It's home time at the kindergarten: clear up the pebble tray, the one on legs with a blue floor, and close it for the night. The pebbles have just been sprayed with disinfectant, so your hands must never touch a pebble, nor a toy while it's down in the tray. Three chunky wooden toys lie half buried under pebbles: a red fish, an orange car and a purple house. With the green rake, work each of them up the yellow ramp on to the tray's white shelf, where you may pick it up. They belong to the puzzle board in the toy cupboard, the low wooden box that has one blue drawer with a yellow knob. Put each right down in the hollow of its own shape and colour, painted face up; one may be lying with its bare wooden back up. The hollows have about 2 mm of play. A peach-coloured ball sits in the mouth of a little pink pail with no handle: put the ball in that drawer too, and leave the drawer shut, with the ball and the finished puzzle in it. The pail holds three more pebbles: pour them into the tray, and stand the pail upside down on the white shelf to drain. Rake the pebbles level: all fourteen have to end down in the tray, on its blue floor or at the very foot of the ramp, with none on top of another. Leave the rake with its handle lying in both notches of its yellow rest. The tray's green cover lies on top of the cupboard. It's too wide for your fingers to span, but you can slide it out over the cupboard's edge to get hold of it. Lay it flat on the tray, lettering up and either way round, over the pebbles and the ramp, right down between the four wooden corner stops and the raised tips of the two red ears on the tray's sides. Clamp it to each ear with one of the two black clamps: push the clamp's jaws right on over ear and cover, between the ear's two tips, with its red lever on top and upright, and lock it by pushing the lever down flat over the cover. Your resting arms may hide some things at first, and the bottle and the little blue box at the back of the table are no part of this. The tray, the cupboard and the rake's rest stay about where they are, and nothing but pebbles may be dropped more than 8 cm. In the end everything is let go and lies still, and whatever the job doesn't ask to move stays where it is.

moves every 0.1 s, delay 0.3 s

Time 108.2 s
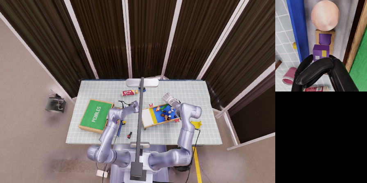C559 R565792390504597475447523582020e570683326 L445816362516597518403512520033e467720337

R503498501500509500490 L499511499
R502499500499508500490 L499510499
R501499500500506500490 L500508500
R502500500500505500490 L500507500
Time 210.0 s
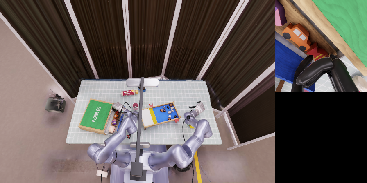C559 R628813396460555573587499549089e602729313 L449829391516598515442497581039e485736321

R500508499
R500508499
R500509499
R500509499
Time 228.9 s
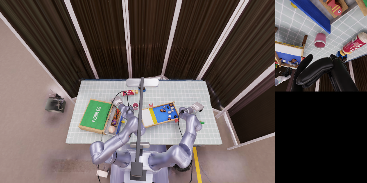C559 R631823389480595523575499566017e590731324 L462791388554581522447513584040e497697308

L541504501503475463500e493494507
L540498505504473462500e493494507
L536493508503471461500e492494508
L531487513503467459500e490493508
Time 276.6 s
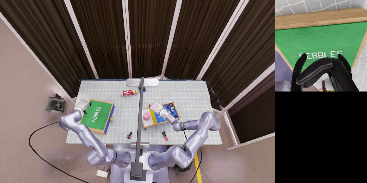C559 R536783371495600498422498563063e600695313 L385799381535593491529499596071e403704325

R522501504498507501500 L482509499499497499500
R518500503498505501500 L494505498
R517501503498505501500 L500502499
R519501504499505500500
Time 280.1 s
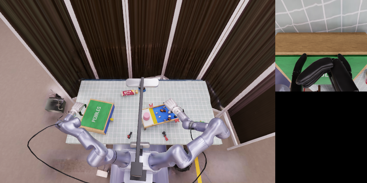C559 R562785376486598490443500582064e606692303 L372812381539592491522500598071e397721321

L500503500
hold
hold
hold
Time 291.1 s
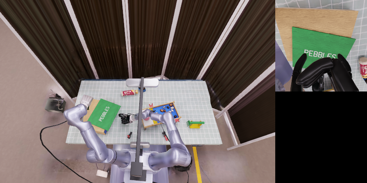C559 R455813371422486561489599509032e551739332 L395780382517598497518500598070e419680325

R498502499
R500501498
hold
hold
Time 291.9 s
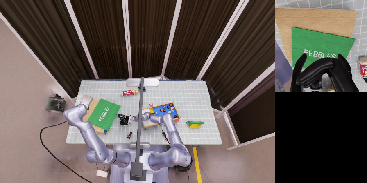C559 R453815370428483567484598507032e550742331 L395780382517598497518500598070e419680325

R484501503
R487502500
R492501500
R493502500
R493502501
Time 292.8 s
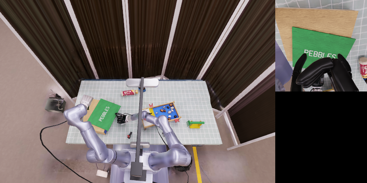C559 R446815374428483567484598508032e542745328 L395780382517598497518500598070e419680325

R497501498
R499501498e496497501
R499501498499499500470
R500500499500499499470
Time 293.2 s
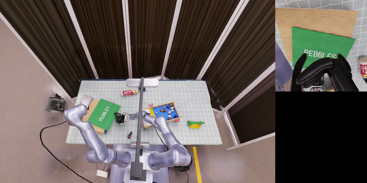C559 R444815375428483567484598507032e538745327 L395780382517598497518500598070e419680325

R500500501499500500495
hold
hold
R499500498
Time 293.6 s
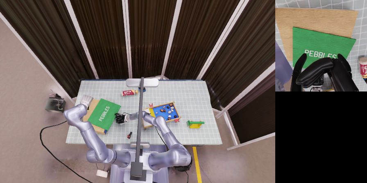C559 R444816374427484566484599507006e538745327 L395780382517598497518500598070e419680325

R499500498
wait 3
R499488499
R500476499
R509471504503500499499
R517471508503502498499
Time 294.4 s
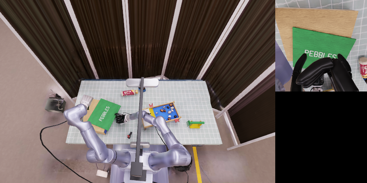C559 R444815374427485567484599505006e538744328 L395780382517598497518500598070e419680325

R526476508503502498499
R531478508504503498499
R530483508503503498499
R529483508503502498499
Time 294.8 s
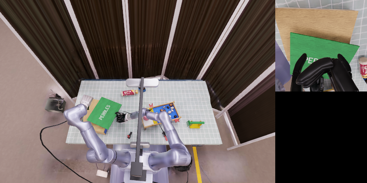C559 R447805374428486568485599505006e545733333 L395780382517598497518500598070e419680325

R531482508502504498499
R533482508503504497499
R532481508503503497499
R531480508503503498499e519473497
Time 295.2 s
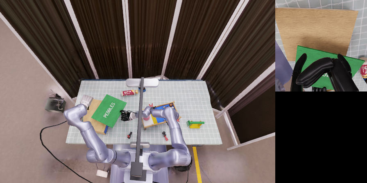C559 R459799375431487572488599507006e553720336 L395780382517598497518500598070e419680325

R531482508503504498499e519475496
R532482507503503498499
R532482506503502498499
R532482508502504498499
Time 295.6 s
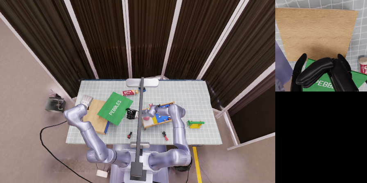C559 R472792377435488575493599509006e559707336 L395780382517598497518500598070e419680325

R533483507502504498499e515475491
R533483507502504498499
R532484507502506499499
R533486505502505499499
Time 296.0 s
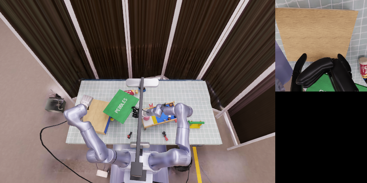C559 R485786378438488577497599512006e567698333 L395780382517598497518500598070e419680325

R534487503502505499499e520484487
R531489503501505499499
R530490500503503499499
R535492500501507500499e499478488
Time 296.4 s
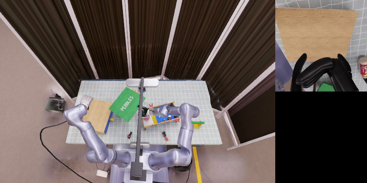C559 R498781380444489582499599513006e572690329 L395780382517598497518500598070e419680325

R531494499502506499499
R527495496503503499499
R532496496501508502499e503490492
R531498497501509502499e509494492
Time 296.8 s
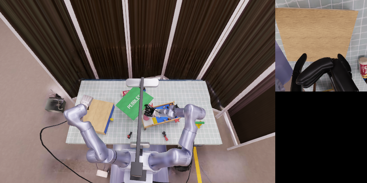C559 R512778379451489586502599514006e576684324 L395780382517598497518500598070e419680325

R531500496500509502499
R534503494500510502499
R532504494501508502499
R531506493500509503499
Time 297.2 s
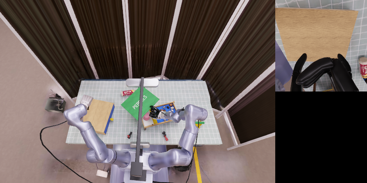C559 R524778377458487590502599515006e576680321 L395780382517598497518500598070e419680325

R532508491500510503499
R533509490500510502499
R531510489500510503499
R532511488500510503499
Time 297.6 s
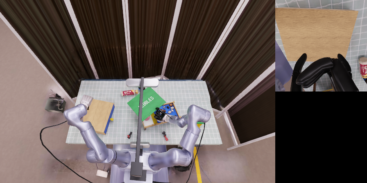C559 R536780373469486594501599515006e580681320 L395780382517598497518500598070e419680325

R532512488500510503499
R532511488500510503499
R531511487500509503499
R530512487500509503499
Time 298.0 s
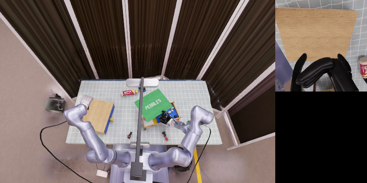C559 R549784368483485597500599515006e586685319 L395780382517598497518500598070e419680325

R530513487501509503499
R531514488501509503499
R527513489500508503499
R517519492500505502499
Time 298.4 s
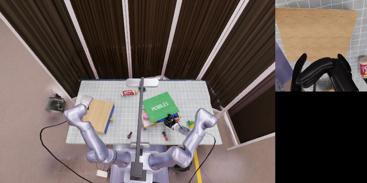C559 R561789363497484599497599516006e594692317 L395780382517598497518500598070e419680325

R509524495500503501499
R503518497
R499514499
R497514500
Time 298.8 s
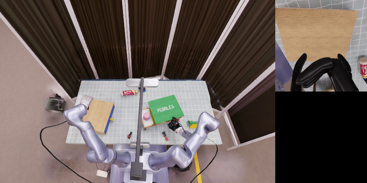C559 R571796359507484599496599516006e599700315 L395780382517598497518500598070e419680325

R497515499
R498512500
R499506501
R498505501
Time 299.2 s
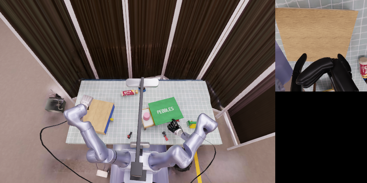C559 R571803358508485599496599515006e600708316 L395780382517598497518500598070e419680325

R498505501
R498506500e503510497
R498506500e503509497
R498507500
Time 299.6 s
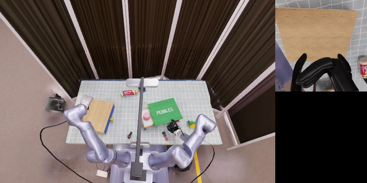C559 R570806358508485599496599515006e600712317 L395780382517598497518500598070e419680325

R498505500
R499502501
hold
hold
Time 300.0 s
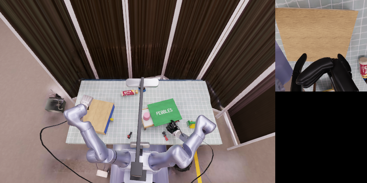C559 R569809358508485599496599516006e601715316 L395780382517598497518500598070e419680325

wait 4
R499503499501501501499
R499505498
R499506498
R500505500
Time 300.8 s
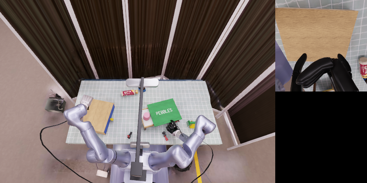C559 R569809358508484598496599516006e601716316 L395780382517598497518500598070e419680325

R500505501
R500505500
R500506500
R500506500
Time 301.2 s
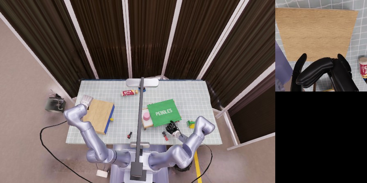C559 R569812358509484598495598517006e601719316 L395780382517598497518500598070e419680325

R500503500
hold
hold
hold
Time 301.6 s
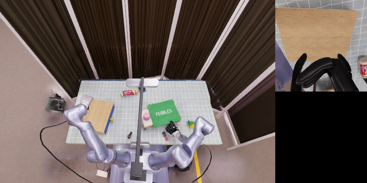C559 R569813358509484598495598517006e601721316 L395780382517598497518500598070e419680325

R500500500501500500514
R500500499501500500507
R500500499500500500507
R500500499500500500506
R502500493500500500509
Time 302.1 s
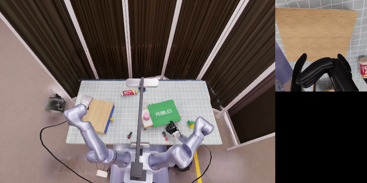C559 R569814358509483598495598517006e601721316 L395780382517598497518500598070e419680325

R503500488500500500508
R503501486499500500505
R502501491
R502501493500499500508
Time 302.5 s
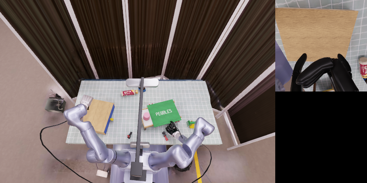C559 R569813356509482598495598518012e602722315 L395780382517598497518500598070e419680325

R502500493500499499508
R503501491499500499505
R503501491
R503501491
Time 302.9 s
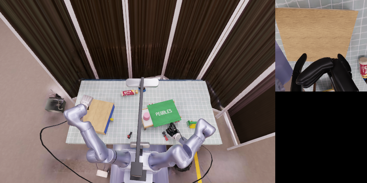C559 R570813353509483598495598518018e603722313 L395780382517598497518500598070e419680325

R502500493
R501500496
hold
hold
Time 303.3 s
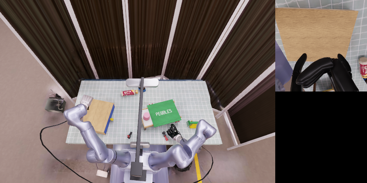C559 R571813350510483598495598517019e604723312 L395780382517598497518500598070e419680325

hold
R501496495499502507506
R502492491498505515506
R504490489498506517508
R504489490498506516507
R503490490497506516508
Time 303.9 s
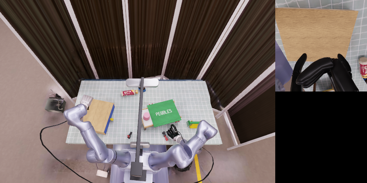C559 R571812348514485598487598516021e606722310 L395780382517598497518500598070e419680325

R502490490497506517506
R500492490498506517508e509503484
R499494491498506517507e508506484
R497496492498506517505
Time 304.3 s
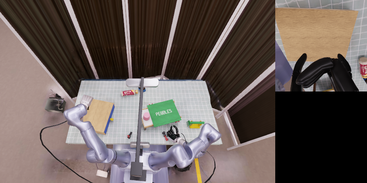C559 R572808344526495596464592515029e609722305 L395780382517598497518500598070e419680325

R494498492498506517500
R491500492497506517500
R491501492497506517500
R490503493497506518500
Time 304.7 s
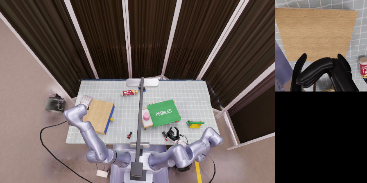C559 R571806340535506593444581516033e612725299 L395780382517598497518500598070e419680325

R488504493497507518500
R487504493497507518500e500520485
R486505493496506518500e499520484
R487506493497506517500
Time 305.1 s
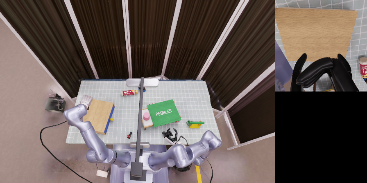C559 R568807337541520589427565519034e612731296 L395780382517598497518500598070e419680325

R486507494497507518500
R485508494497507518500
R484507494497506518500
R486506494497506516500
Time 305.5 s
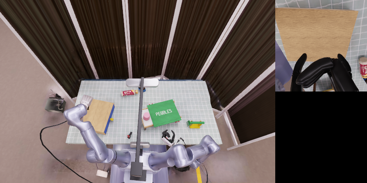C559 R563809335542535584414546524034e611739290 L395780382517598497518500598070e419680325

R488505495498505513500
R490504496498504511500
R494502498499502507500e498507491
R495502499499502506500e498506491
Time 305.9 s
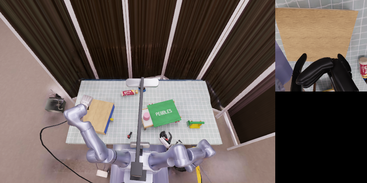C559 R557812332540548578408526531034e608748286 L395780382517598497518500598070e419680325

R495504498498503506500
R493504497498503508500
R493503497499503508500
R494502498499503506500
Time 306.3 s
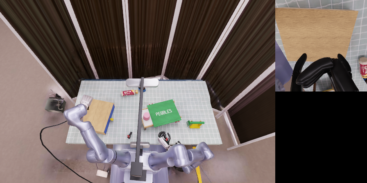C559 R555813331537554576407516534034e606752283 L395780382517598497518500598070e419680325

R496501499499501504500
hold
hold
hold
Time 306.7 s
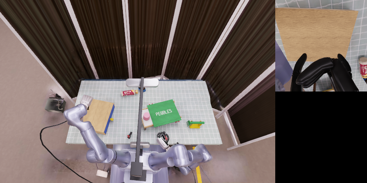C559 R553814330534559573407508537034e604755280 L395780382517598497518500598070e419680325

hold
R502509505
R503516508
R503514507
R502511506
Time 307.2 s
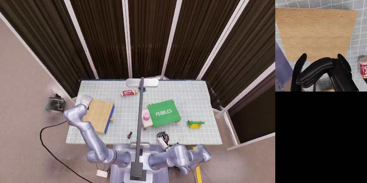C559 R553814330534560573407507537034e603755280 L395780382517598497518500598070e419680325

R502510506
R502509506
R501508505
R501506503
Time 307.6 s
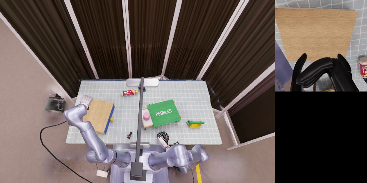C559 R554820333533560573407507537034e601758281 L395780382517598497518500598070e419680325

R502505503
R502506504
R502506504
R501505503
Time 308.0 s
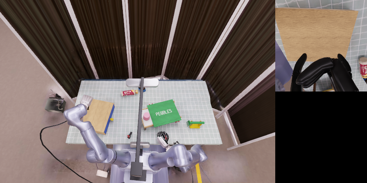C559 R554823334533559573407507536034e599760281 L395780382517598497518500598070e419680325

R501502502
hold
R501500501500501500463
R501500501500501499463
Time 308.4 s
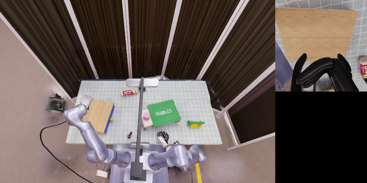C559 R555825335533559573407507537034e598761281 L395780382517598497518500598070e419680325

R500500500500501500490
R500501500500500500489
R501501500500500500489
hold
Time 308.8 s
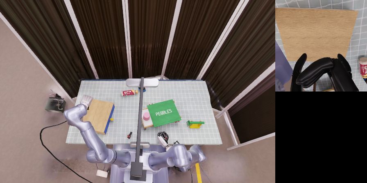C559 R555825335534559573407507537015e598761281 L395780382517598497518500598070e419680325

hold
hold
hold
R500482500
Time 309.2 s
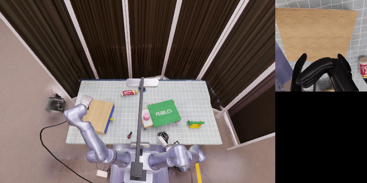C559 R555825335534559573407507537015e598761281 L395780382517598497518500598070e419680325

R500463500500499499490
R502465502502495496490
R502477502503491492490
R501485501504488490490
R501486501504487490490e512476511
R501488502504487489490e511476511
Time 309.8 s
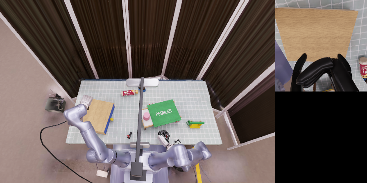C559 R555814336533556576406510534015e604753284 L395780382517598497518500598070e419680325

R502488502505487488490
R501490502505486488490
R501491501505485488490
R501491502505485488490
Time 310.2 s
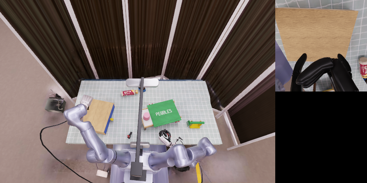C559 R555808336527548584404522518015e609744290 L395780382517598497518500598070e419680325

R501492502505485488490
R500492502506485487490
R500492502506485487490
R501493502505485488490
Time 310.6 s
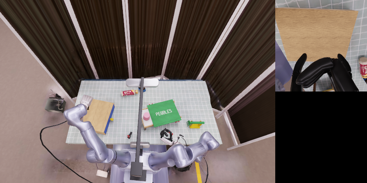C559 R555805336516538591407537500015e610735297 L395780382517598497518500598070e419680325

R501493503505485488490
R501493503506485487490e497473511
R502493504506485487490e496473510
R502493505506485487490
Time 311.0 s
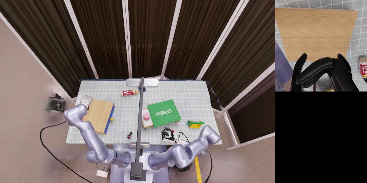C559 R555802337502530595417553485015e609725303 L395780382517598497518500598070e419680325

R502494506506485487490
R502495506505485487490
R502495507505485487490
R502495508506485488490
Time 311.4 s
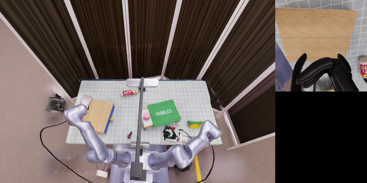C559 R556800338486524596432568473015e607715309 L395780382517598497518500598070e419680325

R503496508506486488490
R504497510505486487490
R504497511505485486490
R504497512506485487490
